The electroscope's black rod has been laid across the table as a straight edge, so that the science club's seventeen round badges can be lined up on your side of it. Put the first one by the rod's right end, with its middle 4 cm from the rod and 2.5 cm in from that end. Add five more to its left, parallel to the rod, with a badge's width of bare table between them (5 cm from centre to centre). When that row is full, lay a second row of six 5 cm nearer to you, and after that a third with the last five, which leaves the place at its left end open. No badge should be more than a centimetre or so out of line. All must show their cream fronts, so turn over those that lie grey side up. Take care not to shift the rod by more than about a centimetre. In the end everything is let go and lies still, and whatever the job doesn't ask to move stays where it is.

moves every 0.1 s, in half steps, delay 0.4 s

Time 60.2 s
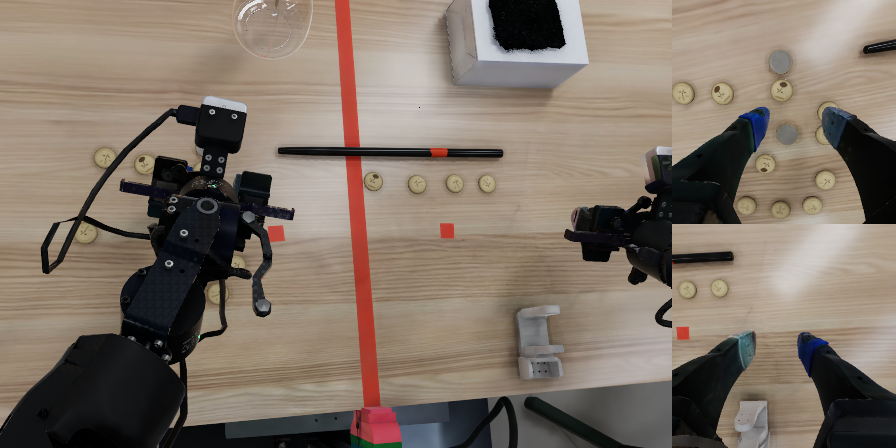C572 R616654290501587549600499500033e632594215 L506666297504587548599501489045e486597226

L501508508
L509508511
L511506507
L510502505
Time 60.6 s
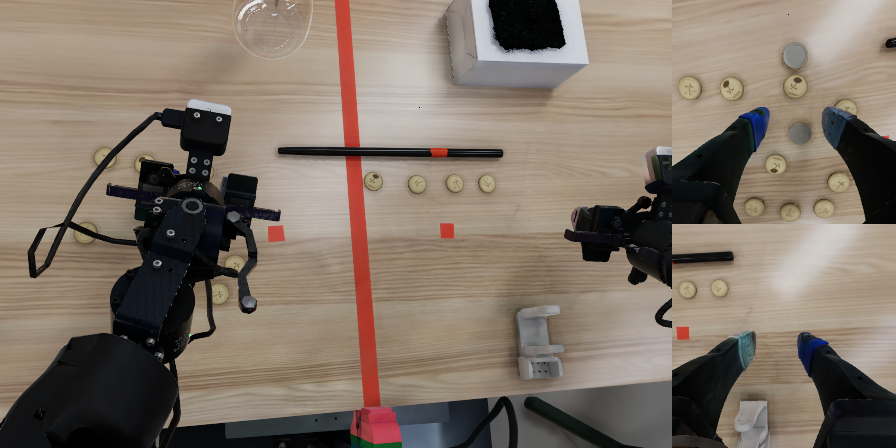C572 R616654290501587549600499500033e632594215 L502668296503588548600502490045e486597226

L508500503
L508498503
L508500503
L508500503
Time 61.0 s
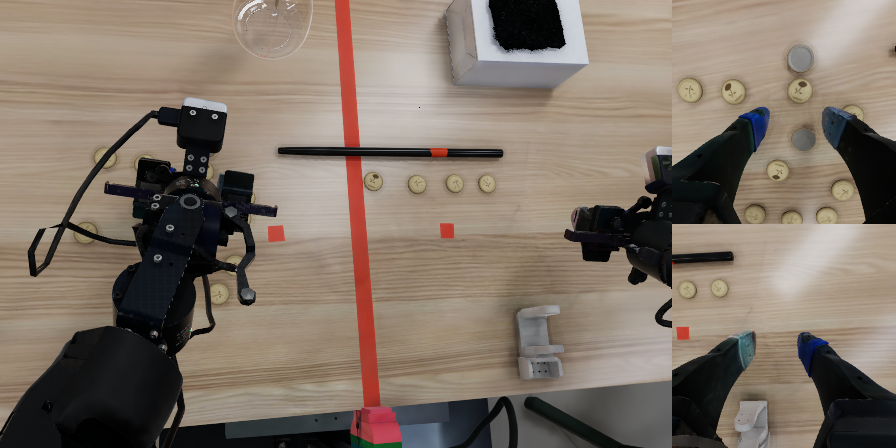C572 R616654290501587549600499500033e632594215 L502669297502588548600502492045e487598227

L508500503
L510498503
L508500503
L508500503
L508500501
L510500501
L508500501
L509510507
L513520513
L515522517
L517520517
L513514513500500498496
L513510509
L512508505500502498468
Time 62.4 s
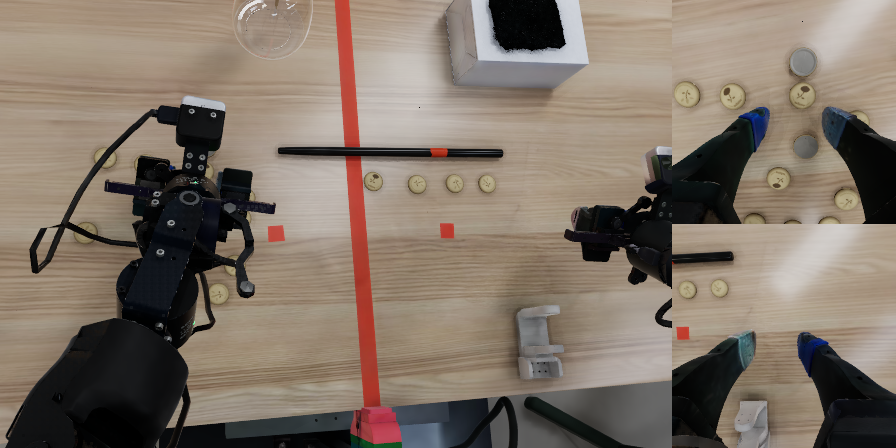C572 R616654290501587549600499500033e632594215 L502672299502588548600502492045e489598229

L510506499498502498470
L508504497498502500482
L506504495498502500490
L506484495498502500490
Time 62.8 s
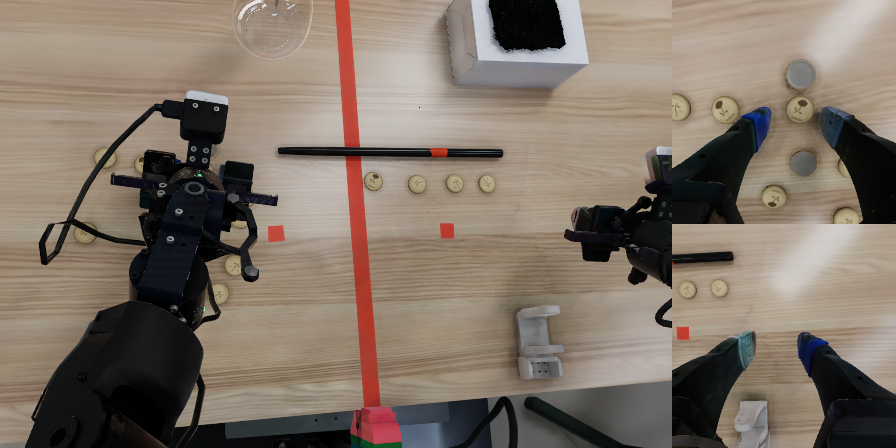C572 R616654290501587549600499500033e632594215 L503673302502587549600501493037e492599232

L506462495498502500490
L502470498
L496492496
L496504494
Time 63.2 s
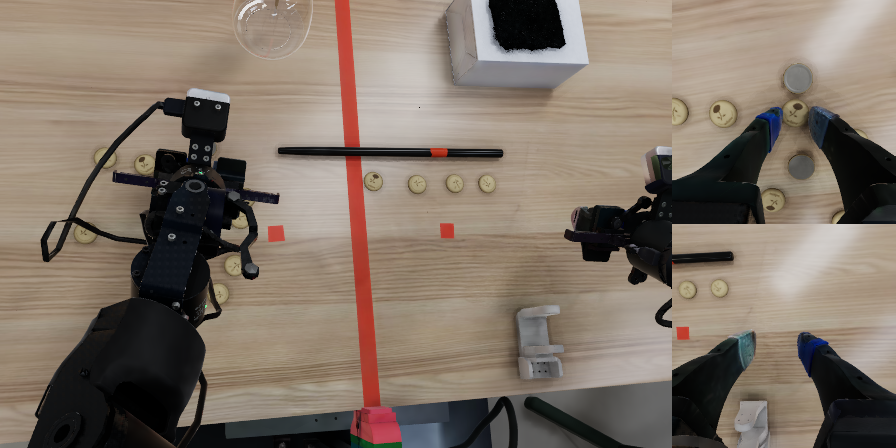C572 R616654290501587549600499500033e632594215 L503673302503587549600501492024e492599232

L500504496
L500502496
L500502496
L500502496
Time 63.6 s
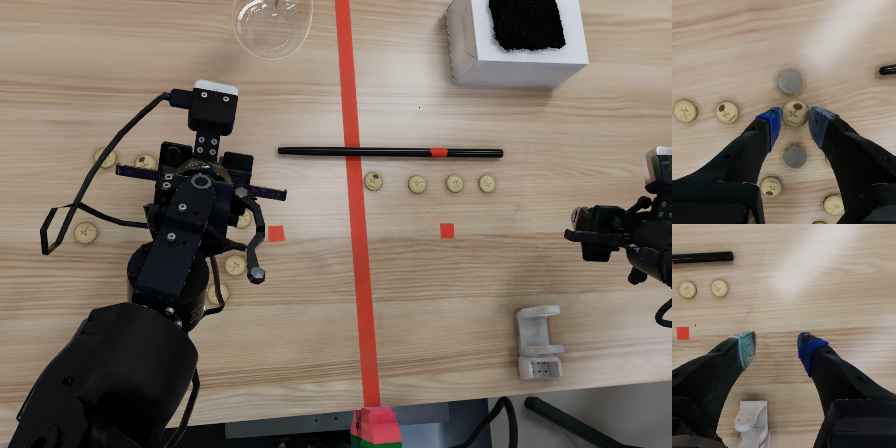C572 R616654290501587549600499500033e632594215 L504669302503587549600501490024e490598231

L500502496
L500504496
L500502496
L500502496
L500502496
L500502496
L500502496
L514500495498502500490
L527496494498506498490
L546494496500512498490
L559496493500514500490
L573500492500518500490
L585500491500520498490
L585500493498520498490
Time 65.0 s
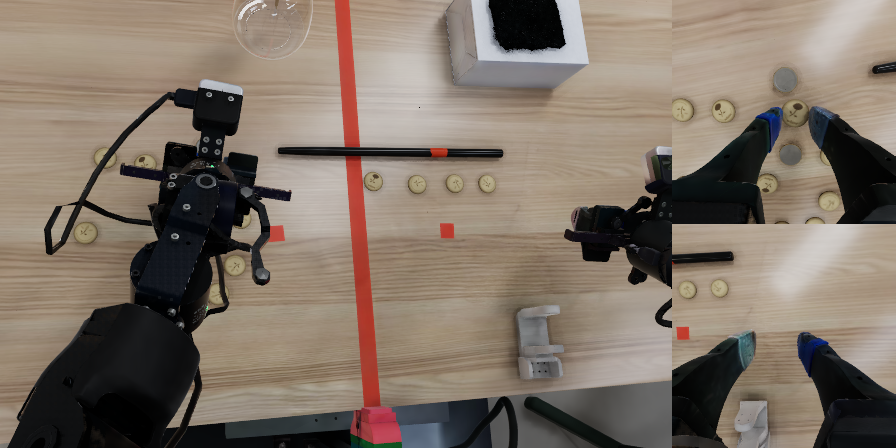C572 R616654290501587549600499500033e632594215 L506668302504587548599501489024e490598231

L585498495500520498490
L585498497500520498490
L587496497500520498490
L580502500500518498490
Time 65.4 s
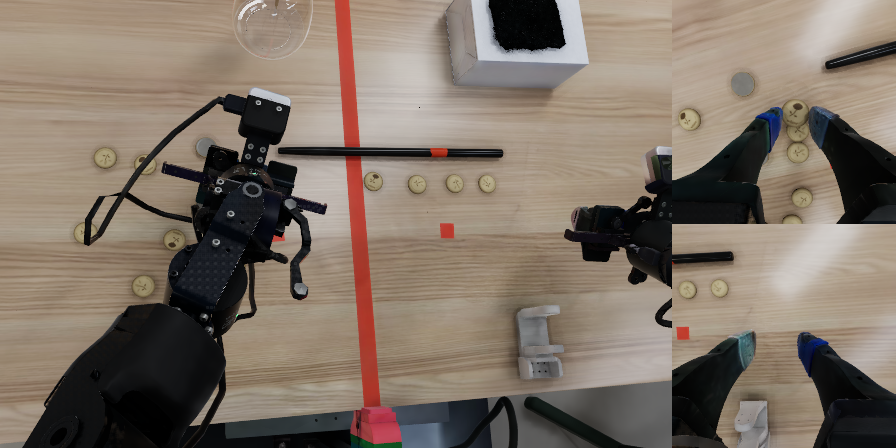C572 R616654290501587549600499500033e632594215 L518668300508588547598502479024e492599231

L574508504502516498490
L562512505502514498490
L558514507500512498490
L543514510500508498490
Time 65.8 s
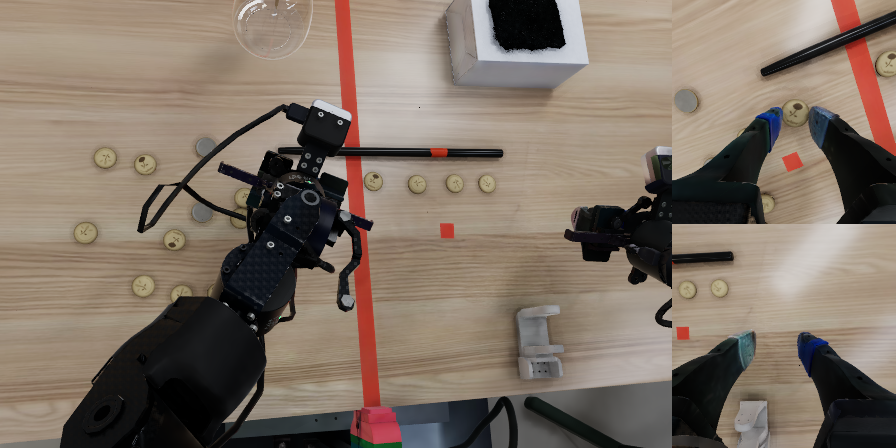C572 R616654290501587549600499500033e632594215 L532668299514588545594501467024e497600234

L535514511502508498490
L523510510
L515510507
L514504505
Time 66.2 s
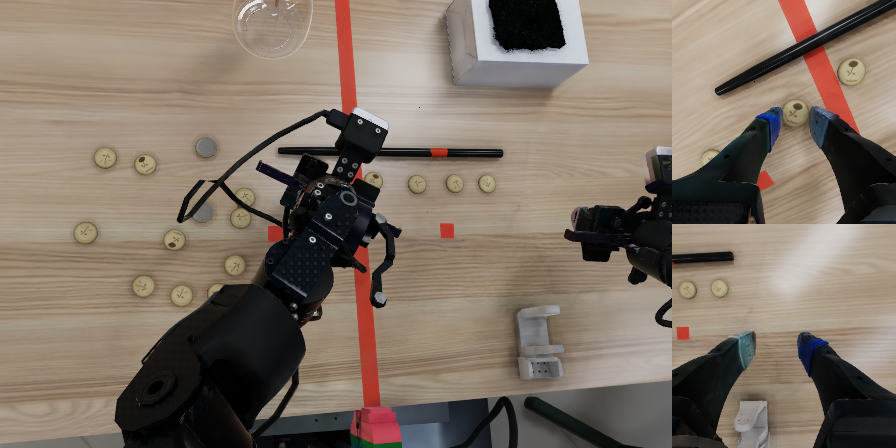C572 R616654290501587549600499500033e632594215 L541671299518588544592501461024e504601237

L512500503
L510500499
L508500499
L508500499500502500514
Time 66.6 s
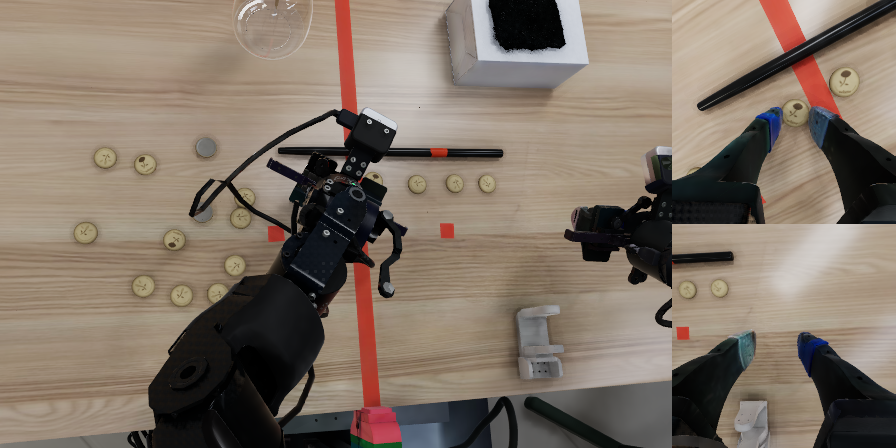C572 R616654290501587549600499500033e632594215 L544674301519588544591501459024e508601239

L508500499500502500511
L506490498500502500507
L504480498
L494476500500496498500
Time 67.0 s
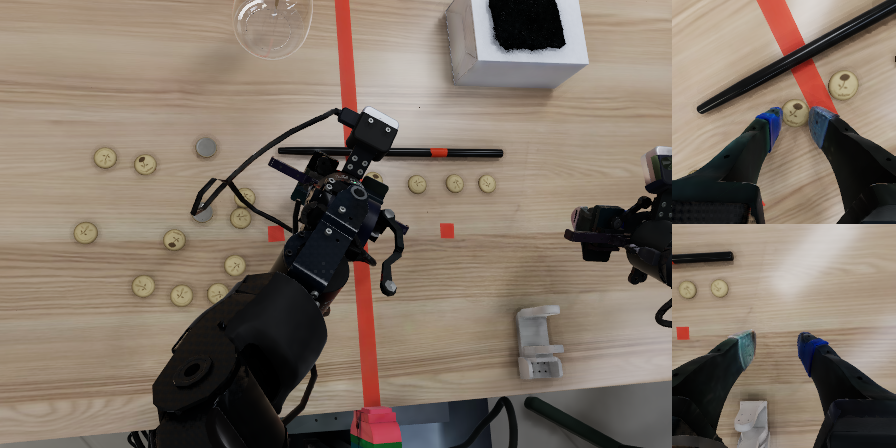C572 R616654290501587549600499500033e632594215 L544674301519588544591501459025e508601239

L474480498498490500500
L454484496498484500500
L442486493498480500500
L429492490496474502500
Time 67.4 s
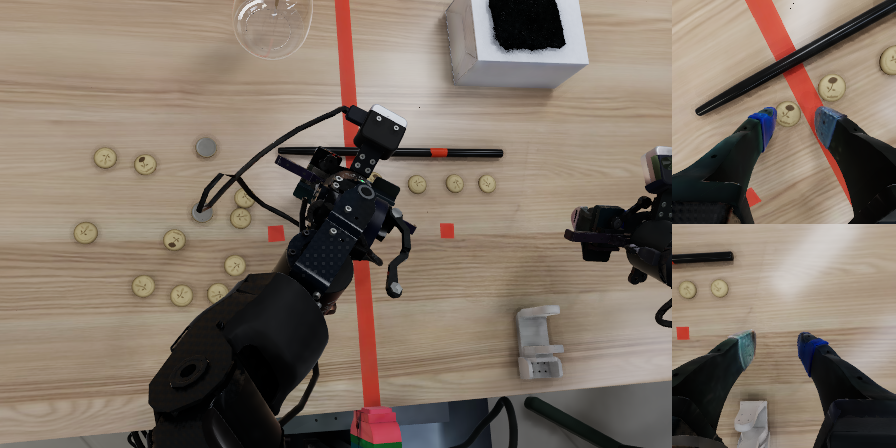C572 R616654290501587549600499500033e632594215 L545671301520587544591501458033e507601239

L423496490496472502500
L423498490496472500500
L423498488496472500500
L423496488494472502500
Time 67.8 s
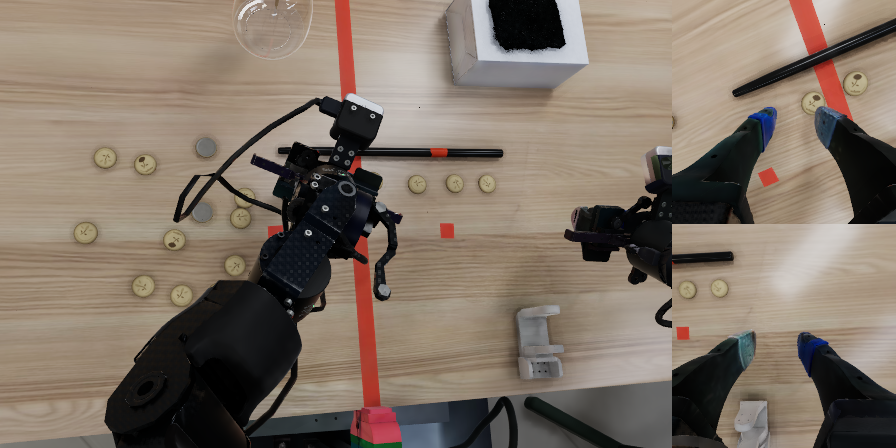C572 R616654290501587549600499500033e632594215 L537667301514588546595501469033e501601236

L425496488494472502500
L424496492496472500500
L425498490496472500500
L423498490496472502500
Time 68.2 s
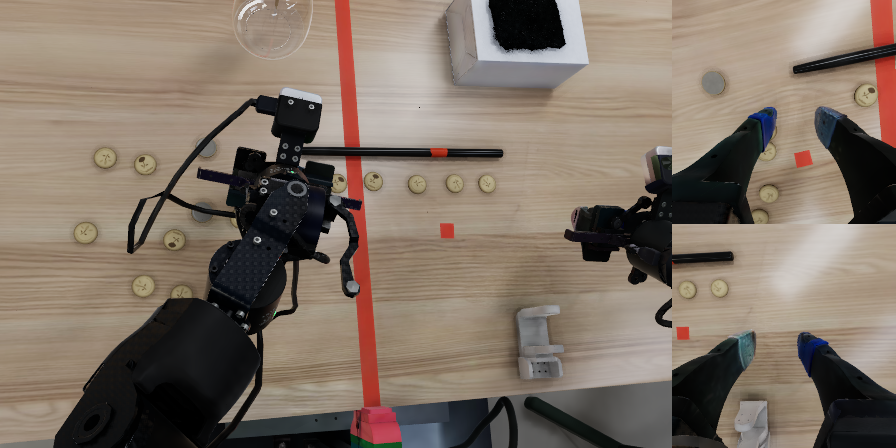C572 R616654290501587549600499500033e632594215 L522666300505589545599500488033e495600232

L427498490496472500500
L454498492498482500500
L458504495498486502500
L460508495496486500500
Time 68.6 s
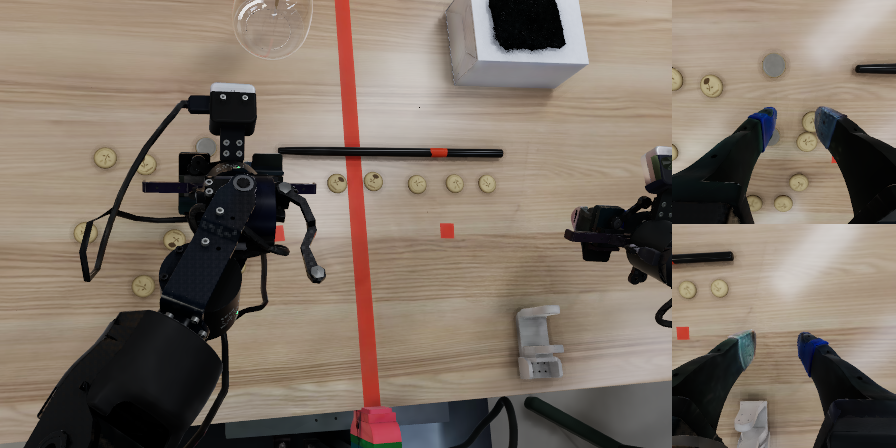C572 R616654290501587549600499500033e632594215 L508665299496590543600500508033e491599229

L460506497498486500500
L466506501500488500500
L472508504500490500500
L476508504498492500500
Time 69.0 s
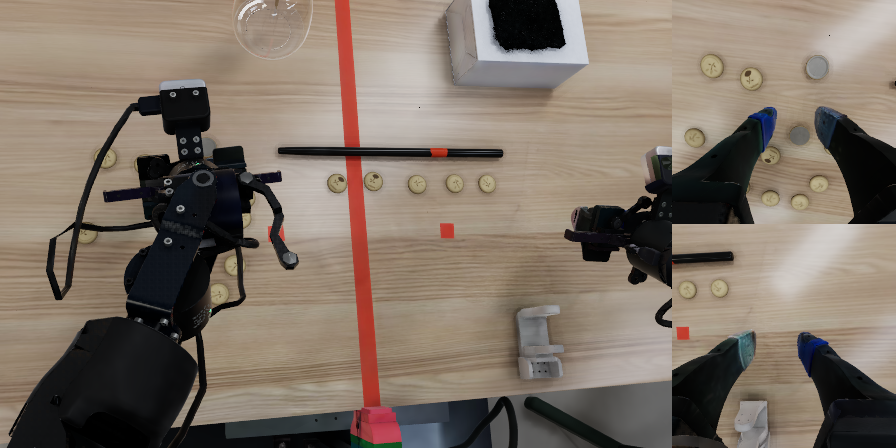C572 R616654290501587549600499500033e632594215 L499665298491591541598501520033e488598228

L488502505
L493502509502496498500e512506503
L495506510e514508503
L498512506500496498500
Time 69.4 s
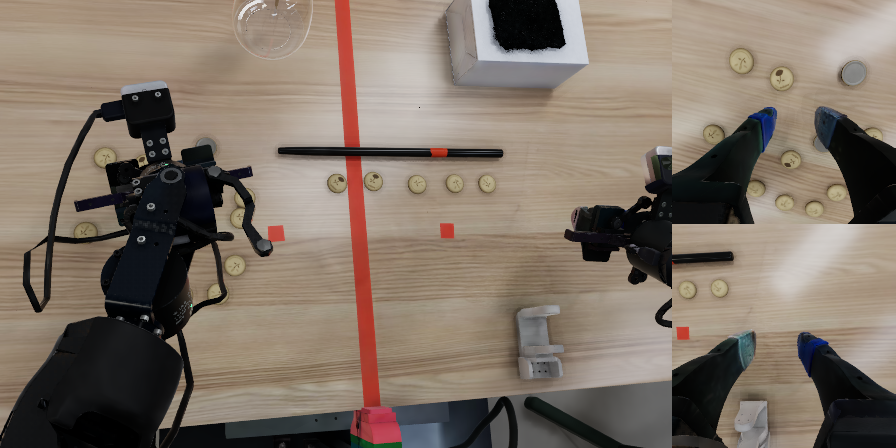C572 R616654290501587549600499500033e632594215 L491667297487591538596502528033e488598228

L504512500
L504508506
L505508510
L505506508
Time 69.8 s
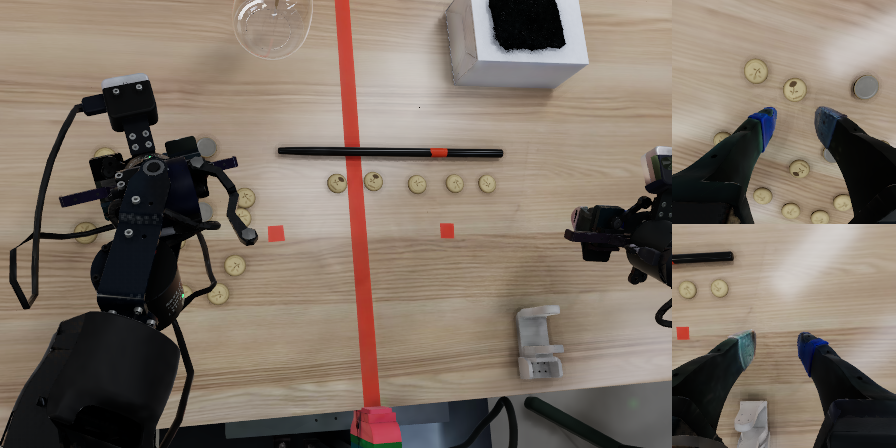C572 R616654290501587549600499500033e632594215 L488667298486591538595502532033e489598229

L507502507
L507498507
L508498505
L508498505
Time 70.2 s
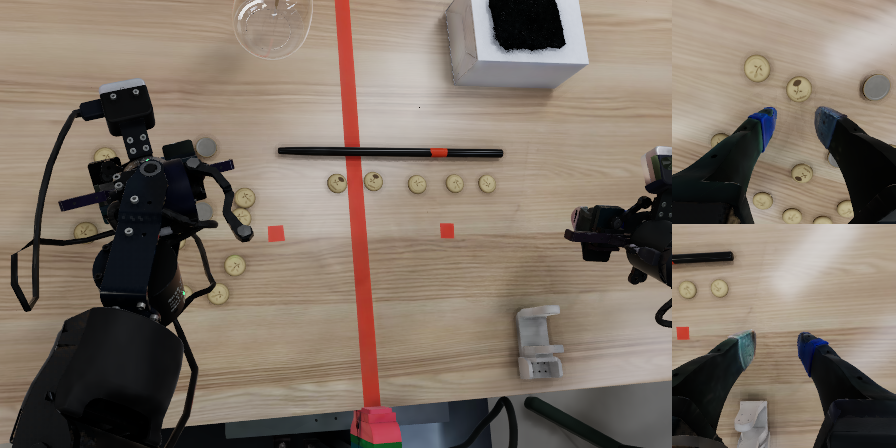C572 R616654290501587549600499500033e632594215 L487669298486592537595502533033e490599230

L506500504
L506500504
L508498505
L508498505
L508500505
L506500502
L508500505
L506500504
L505508508
L503518514
L505522516
L507520519
L509514517
L509510513
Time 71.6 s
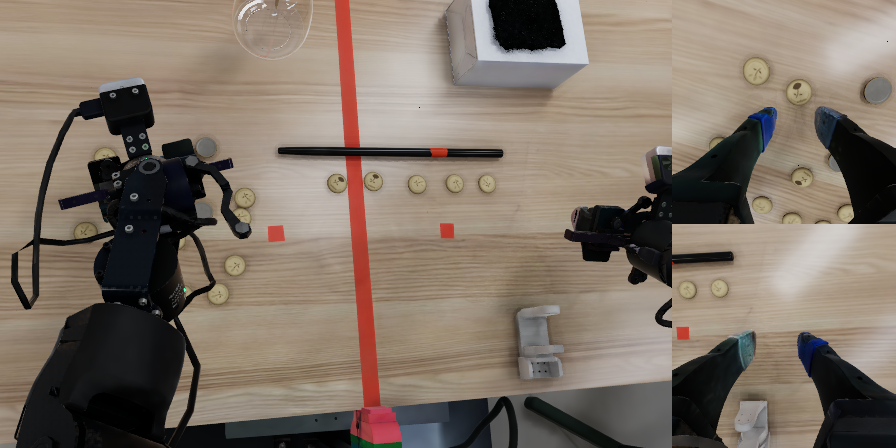C572 R616654290501587549600499500033e632594215 L487670299486592538595502532033e491599231

L509506507500502500479
L510504501498502500479
L508504499498502500487
L508504497498502500490
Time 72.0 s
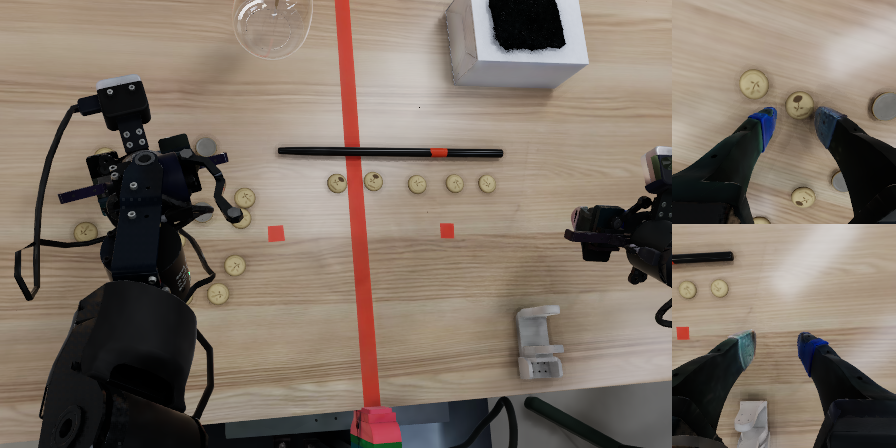C572 R616654290501587549600499500033e632594215 L486673302485591538594501533033e494598235

L508484497498502500490
L508462497498502500490
L502470500
L494492496
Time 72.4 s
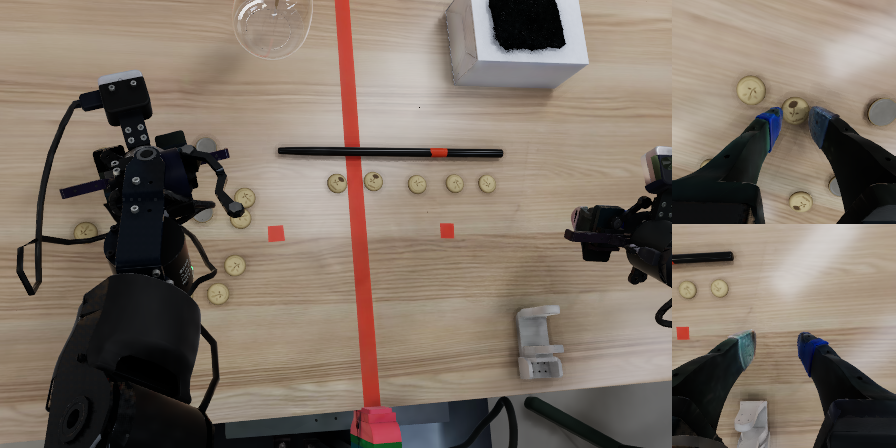C572 R616654290501587549600499500033e632594215 L486673303485591539594501533024e495598236

L496504494
L500504496
hold
hold
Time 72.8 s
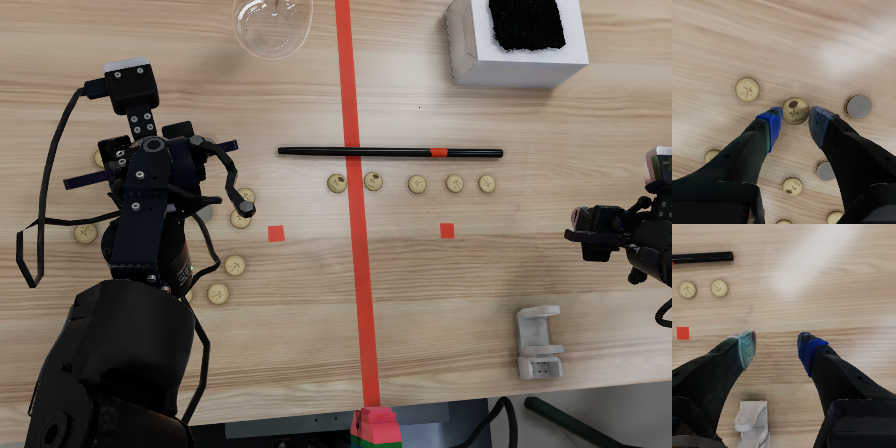C572 R616654290501587549600499500033e632594215 L488668303486591539595501532024e492598234

L512498497500504500490
L524496496500506500490
L543496491500512500490
L553496490498514500490
L565498487498516500490
L569498490500518500490
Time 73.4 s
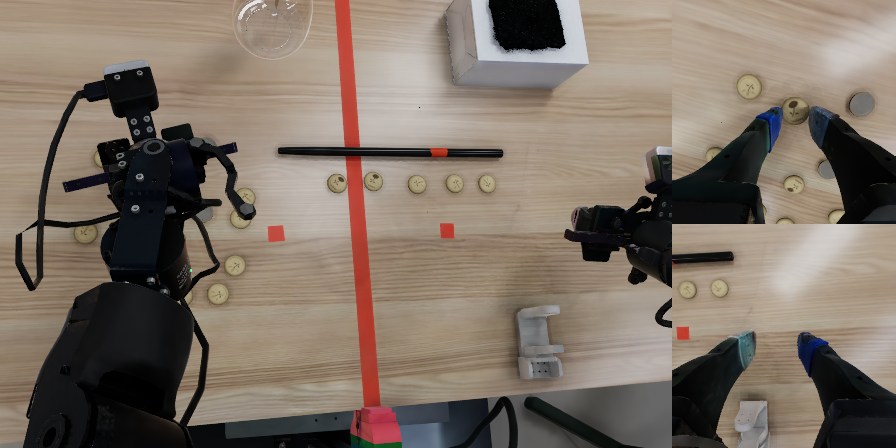C572 R616654290501587549600499500033e632594215 L489668303486591539595501531024e492598233

L577502488500518498490
L579504488498518498490
L581504488498518498490
L581502490500518498490
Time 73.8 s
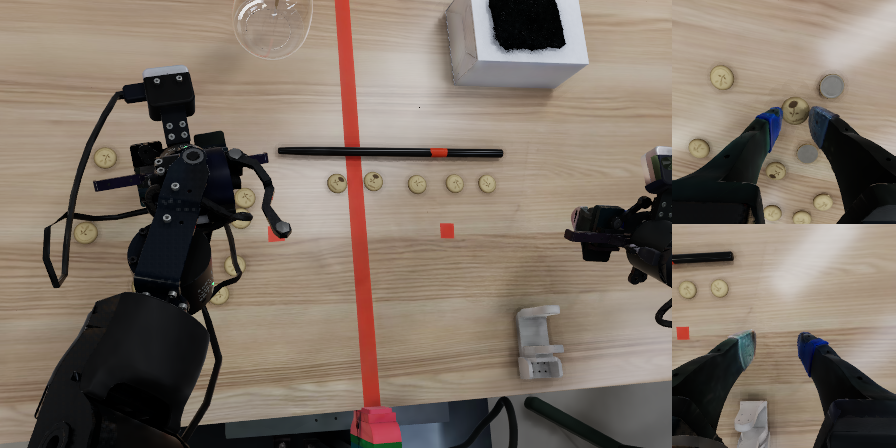C572 R616654290501587549600499500033e632594215 L497667301488591540597502524024e493599232

L581502490500518498490
L579504488498518498490
L575508492498518498490e538514499
L570512498500516498490e542514501
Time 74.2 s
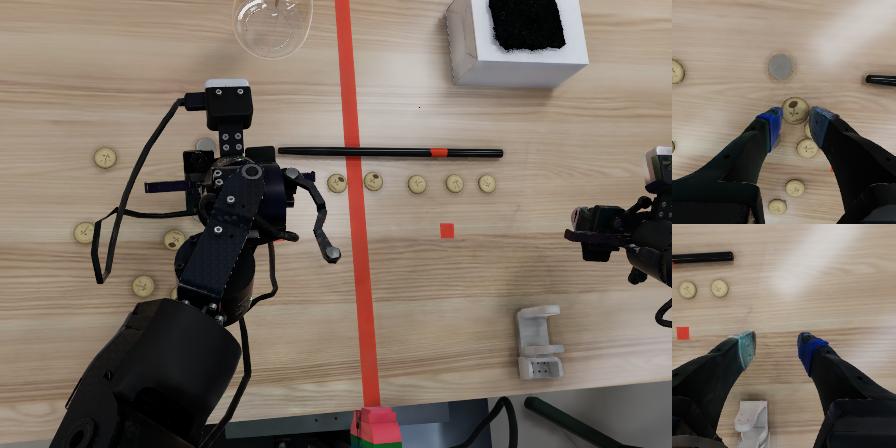C572 R616654290501587549600499500033e632594215 L510667300493591541599502513024e495601232

L562518499500512496490
L550520498498510496490
L536518503500508498490
L527516508
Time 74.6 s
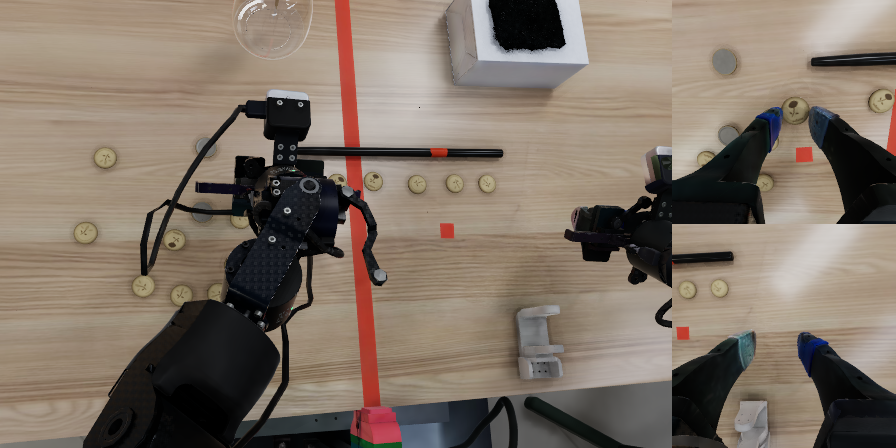C572 R616654290501587549600499500033e632594215 L523668299497591541600503501024e500602232

L519512512
L513510511
L509504509
L510500505
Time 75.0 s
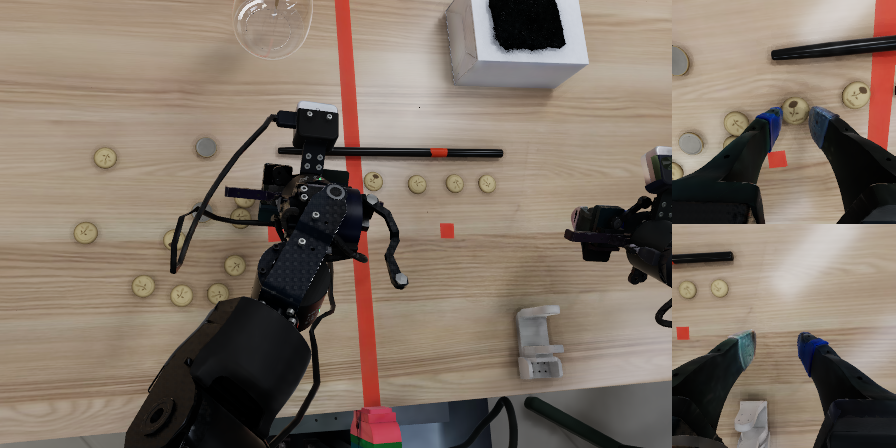C572 R616654290501587549600499500033e632594215 L530672298500592540600501496024e506604233

L508500501
L508500501
L508500501500502498514
L508500501498502498511
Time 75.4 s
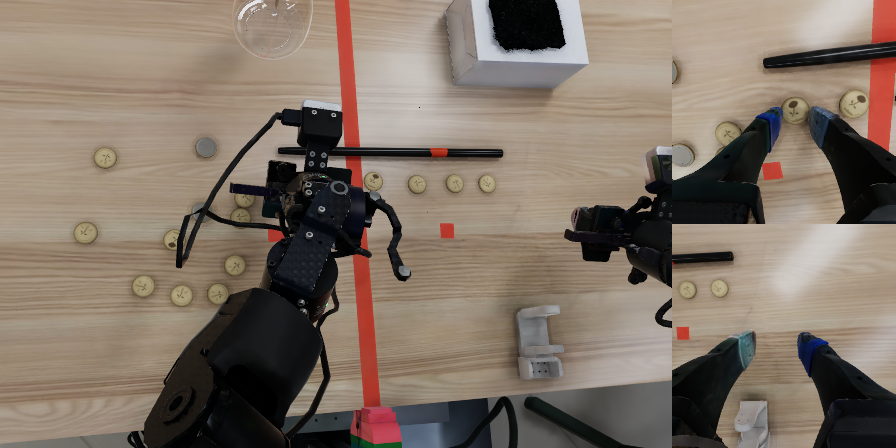C572 R616654290501587549600499500033e632594215 L531674300500591541600502496024e508603235

L506490500500502500507
L504482500
L496476502502500498500
L478478502504498500500
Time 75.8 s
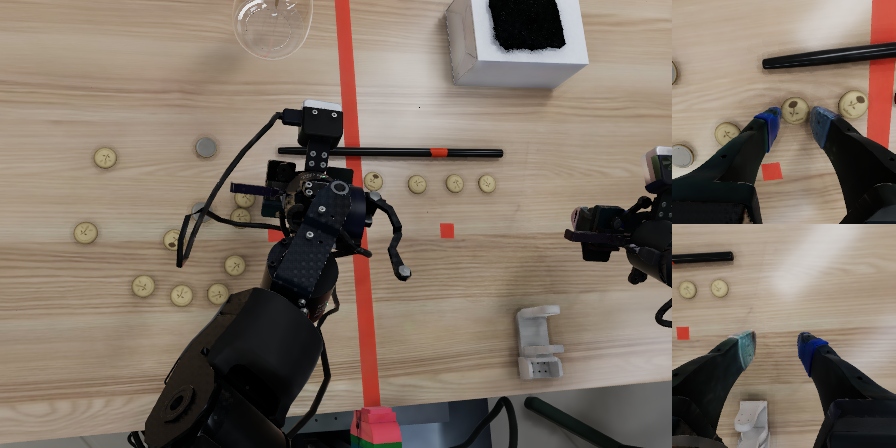C572 R616654290501587549600499500033e632594215 L531674300500591541600502495030e508603235

L460484503506496500500
L450488502506494500500
L438490501506494500508
L438490503508494501508
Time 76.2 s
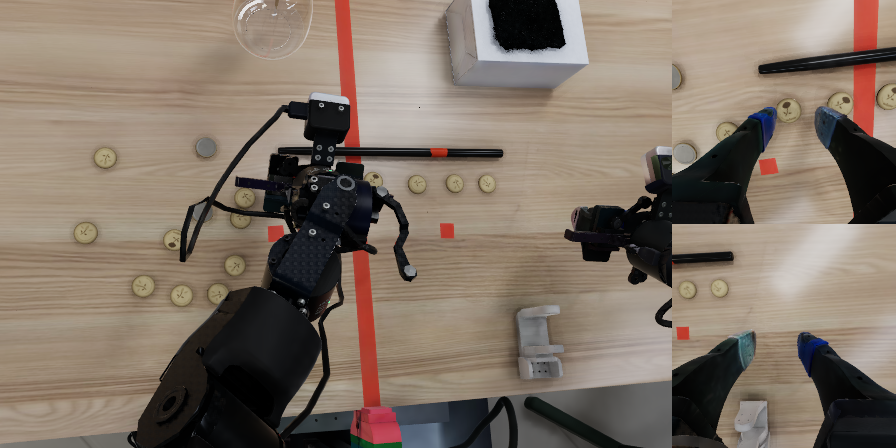C572 R616654290501587549600499500033e632594215 L532670300502591542600501494033e506603235

L434492503510494501509
L436492503510494501505
L458496501506496500500
L466500503504496500500
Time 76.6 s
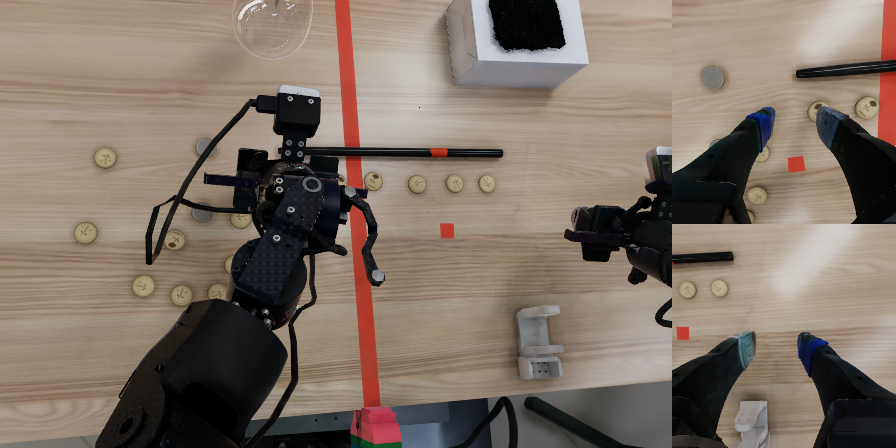C572 R616654290501587549600499500033e632594215 L523667301500589546600501498038e500603232

L469502506504498498500
L467502505
L468506503504496500500
L477506506
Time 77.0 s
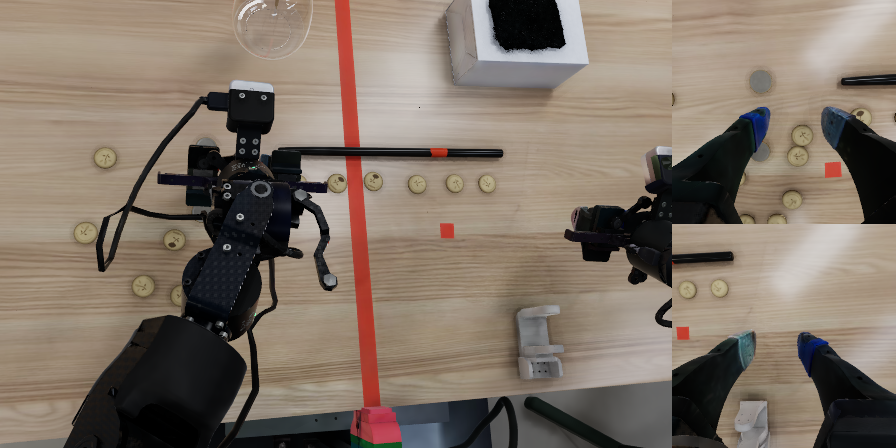C572 R616654290501587549600499500033e632594215 L513665302498586551600502501044e495602229

L480508504
L486504503
L489504507502498500500
L491504511
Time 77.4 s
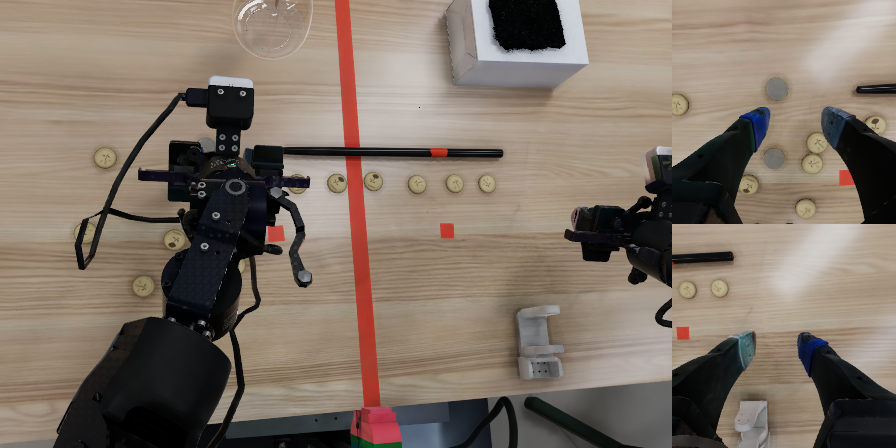C572 R616654290501587549600499500033e632594215 L508666304498585553600501502044e494601228

L493506509
L501506510
L507506513
L509502511
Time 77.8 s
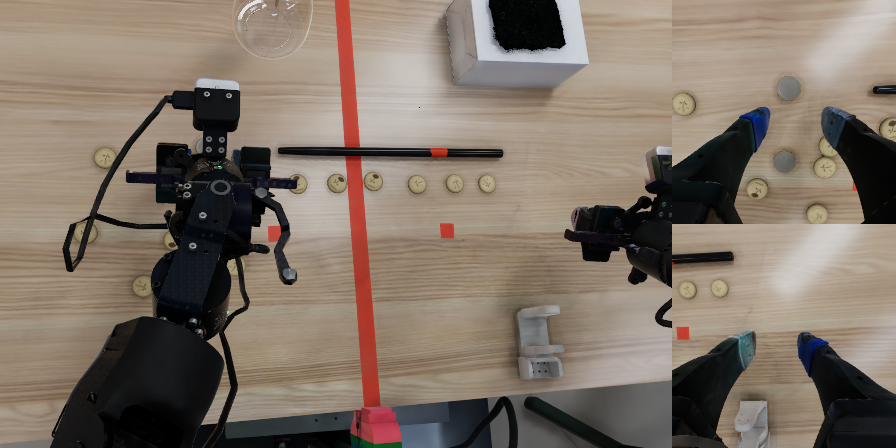C572 R616654290501587549600499500033e632594215 L505668304497585553600502503044e494601229

L509498507
L510498505
L508498505
L508498505
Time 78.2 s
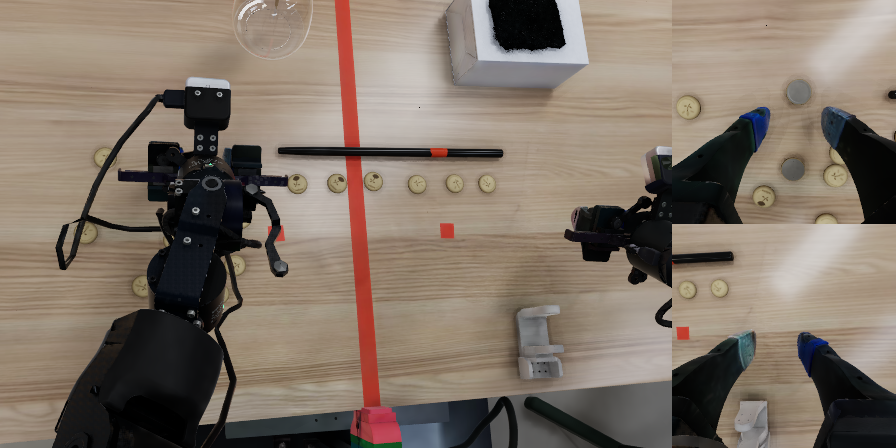C572 R616654290501587549600499500033e632594215 L503669305496585553600502504044e495601230

L508498505
L508498503
L508498503
L506498502
L504500502
L504500502
L504498502
hold
L502498502
hold
L501508508
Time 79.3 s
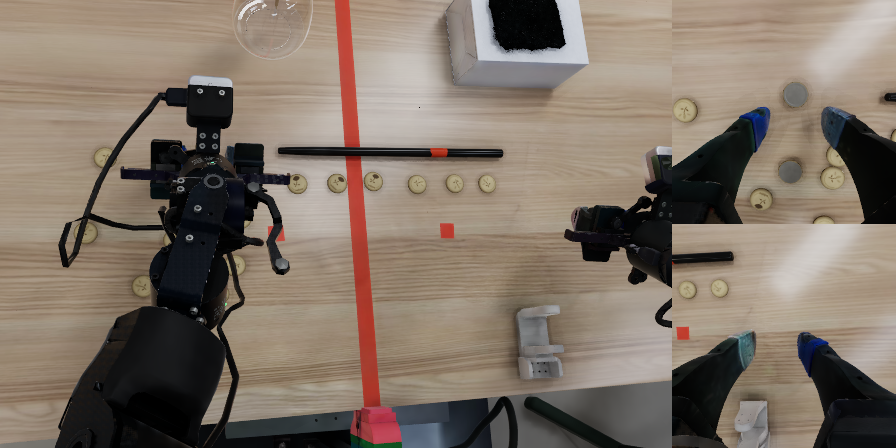C572 R616654290501587549600499500033e632594215 L504669305497585553600502504044e495601231

L503518512
L503522514
L505520514
L505514512
L505510510
L506506504502500500468
L504506498500500500468
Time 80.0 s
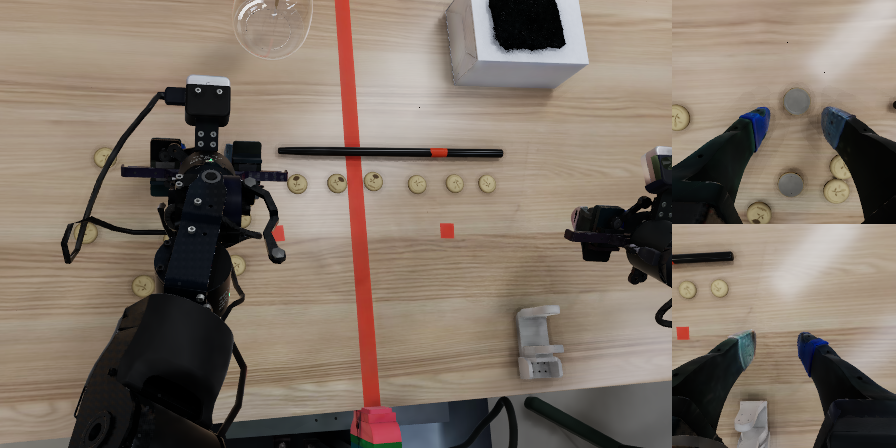C572 R616654290501587549600499500033e632594215 L503673307497585553600501504044e498601233

L502504496500502500480
L500504494498502502489
L500484494498500502489
L498462494498500502489
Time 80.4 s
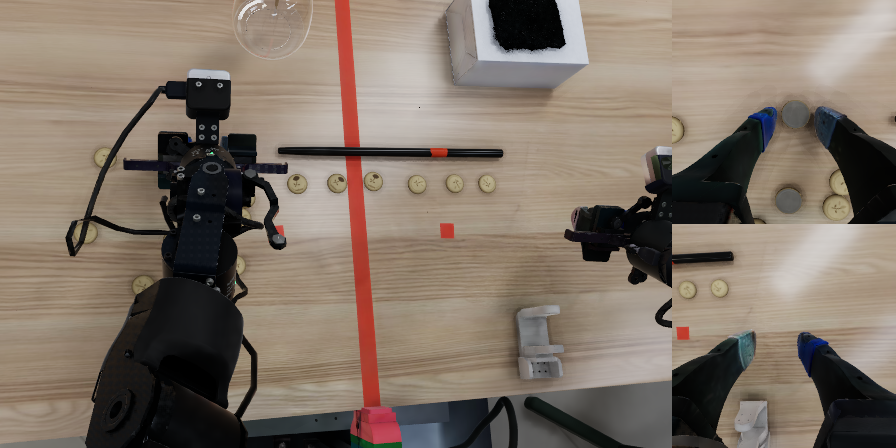C572 R616654290501587549600499500033e632594215 L504673310497584555600501505028e500601236

L496470498
L486492495
L489506489
L493506491
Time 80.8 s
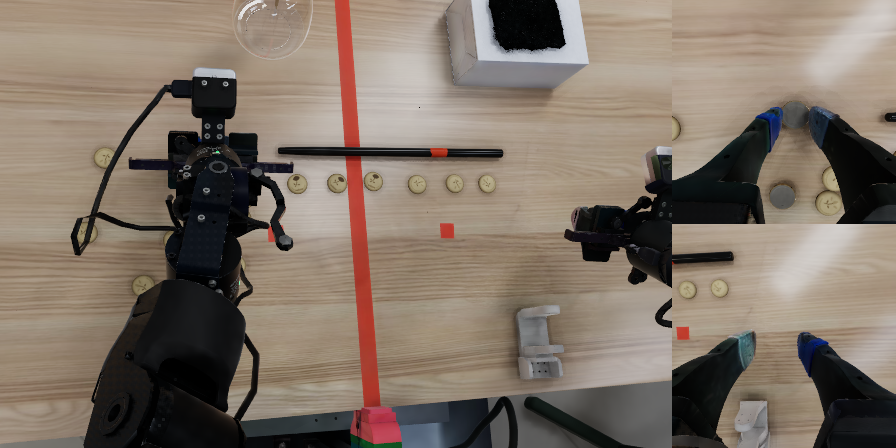C572 R616654290501587549600499500033e632594215 L506671310498584554600500504024e500601235

L493504493
L494504496
L494504496
L494504496
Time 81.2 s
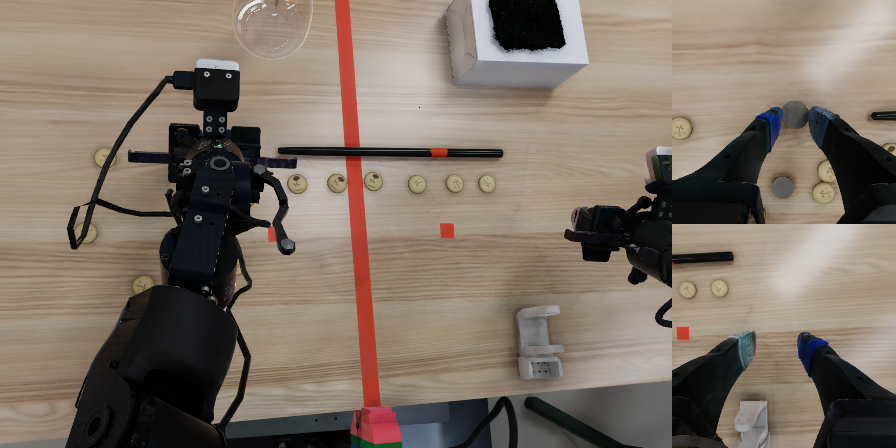C572 R616654290501587549600499500033e632594215 L505668310498583555600501503024e497601234

L494502496
L494502496
L494504496
L494504496
L494504496
L494502496
L494502496
L494504496
R488496497496500506500 L497496488504500496490
R476492496491500511500 L501488482511502493490
R458484495489498517500 L502480470519502487490
R446476498486498521500 L503476460523502484490
R436474497484496525505 L506474450526502482490
R430474496484496527505 L506474444528502480490
R426474494482496529500 L509474443528504480490
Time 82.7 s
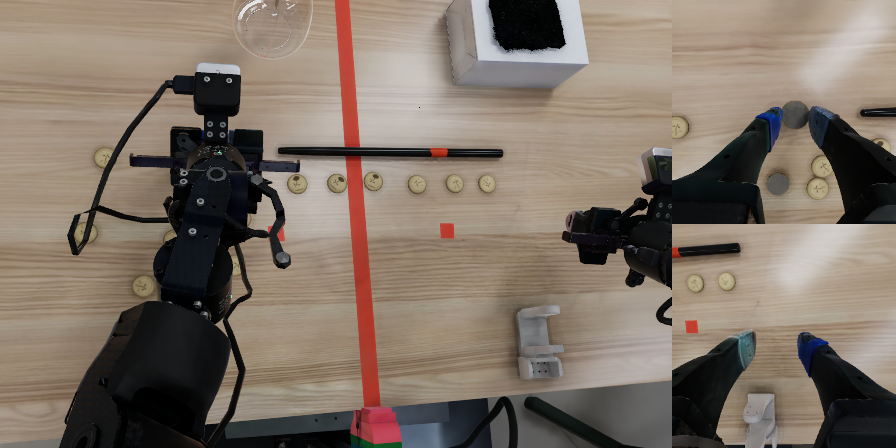C572 R613654288496590544600504500033e632594215 L507665309502580560600496502024e495601229

R426474494482496529500 L509474443526504480490
R428474494482496527500 L510472445526504480490
R428476492480496526500 L510470447528504480490
R428476492480496528500 L512472447528504478490
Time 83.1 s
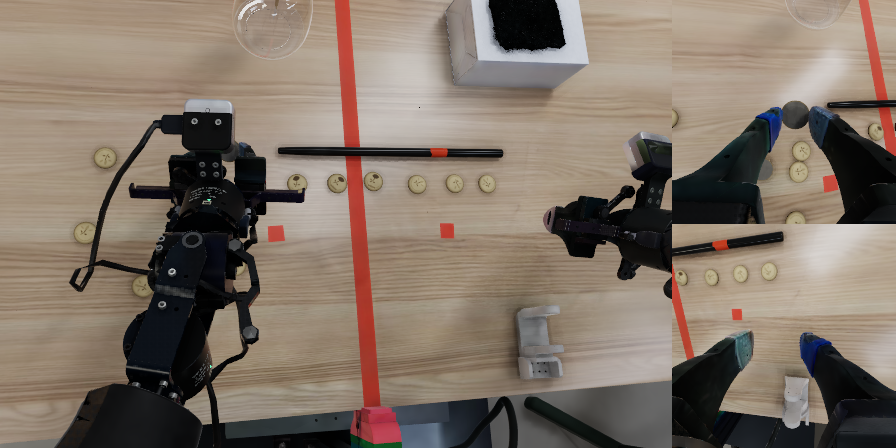C572 R601650287481593533598520500037e630595219 L510657303514563576598481498024e490602216

R429478490480496528500 L512472447528502478490
R429478490480496526500 L512470449528502480490
R429476490480496526500 L514470451528504480490
R431476490480496528500 L516470453528504480490
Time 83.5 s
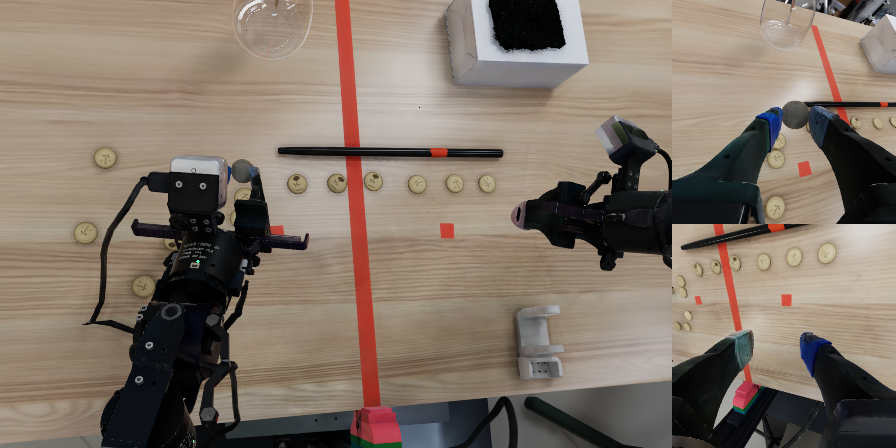C572 R587644285462591519592539499037e627597224 L514649295525541588594467488024e488601205

R431478490480496528500 L514470453528504480490
R431478490478496526500 L518470451528504478490
R429476490478496526500e470506526 L520470453528504478490
R429476490480496528505 L524472454528504478490
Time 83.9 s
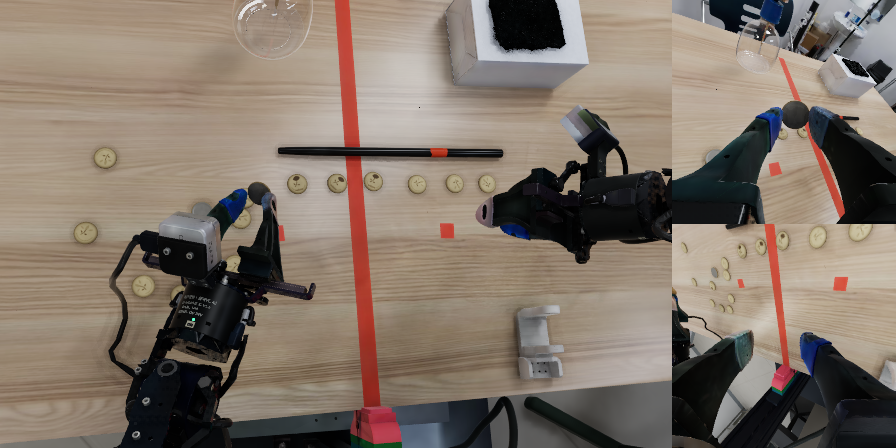C572 R574640282445583505583555494037e621600229 L517640287532515593587456477024e488600198

R431476488480496526505 L523470458530504478490
R431476488478496526500 L525472464526504478490
R429476488480496528500 L525474468524504480490
R429476488480496528500 L522478476521504484490
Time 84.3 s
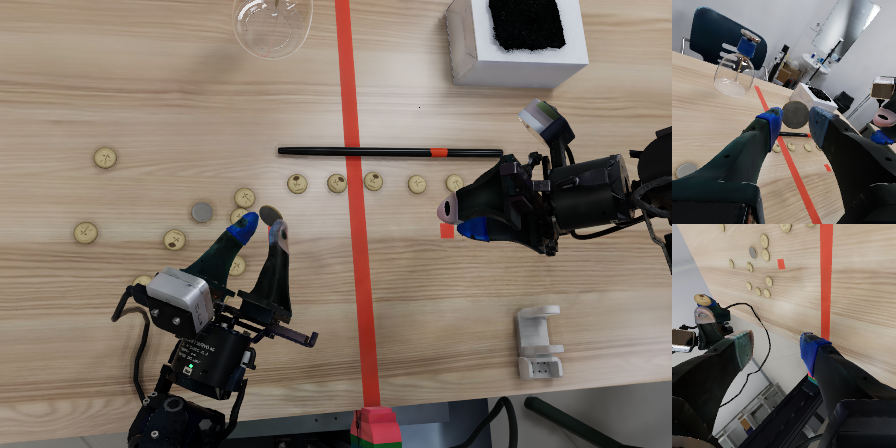C572 R560635280430571493571569487038e615601233 L519632279534488593579450465024e490600195

R433478487480496526500 L519484484515504489490e503506516
R454484492487496517500 L513488493509502493490e495502516
R463488491489498513500e464506503 L508494497506502496490
R464486493491498513500e464506501 L502496498
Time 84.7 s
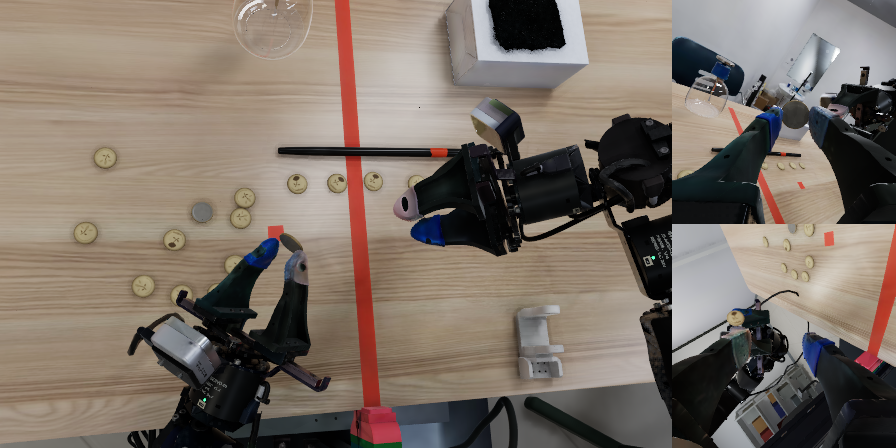C572 R546630278418555482558578477042e608603236 L523625272533466588571447453024e493602194

R460484493491498515500 L504498498504502500490
R478494494493498507500 L506498496
R482492495493498507500
R482492497495498508500 L504500498
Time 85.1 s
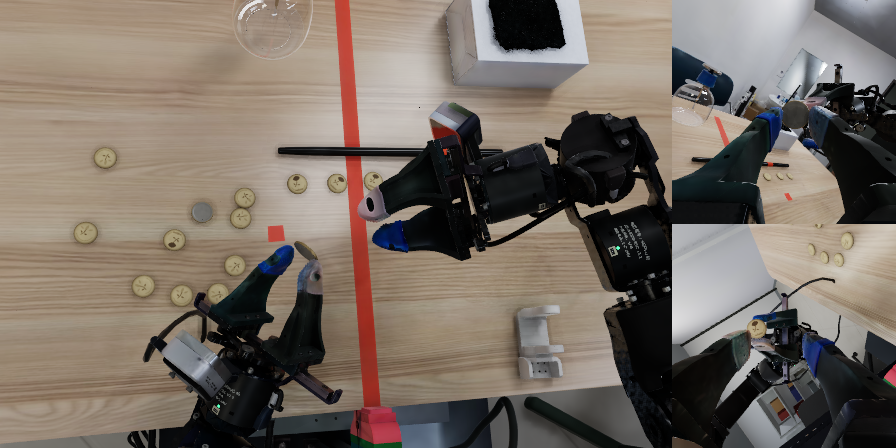C572 R537627276413542475548582471042e601604238 L525623271531459585567446449024e494603196

R480490496495500508500 L504500498
R482490499496500506500 L504500498
R484492499498500506500 L504500498
R484494497498500506500 L504500498
